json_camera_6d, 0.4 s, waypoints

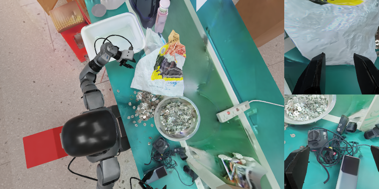R 75 390 602, 62 -41 68, 64 76 -13, 80. L -51 -176 771, 70 30 65, -24 95 -18, 34. Camera 875, 0 -18 -98
{"right": {"position": [0.075, 0.390, 0.602], "rotation": [0.457, -0.515, -0.726, 0.642, 0.755, -0.131], "gripper": 0.080}, "left": {"position": [-0.051, -0.176, 0.771], "rotation": [0.675, 0.029, -0.737, -0.237, 0.955, -0.180], "gripper": 0.034}}

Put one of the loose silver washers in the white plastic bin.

{"right": {"position": [0.075, 0.390, 0.602], "rotation": [0.457, -0.515, -0.726, 0.642, 0.755, -0.131], "gripper": 0.080}, "left": {"position": [-0.120, -0.085, 0.819], "rotation": [0.759, 0.407, -0.508, -0.530, 0.840, -0.118], "gripper": 0.027}}
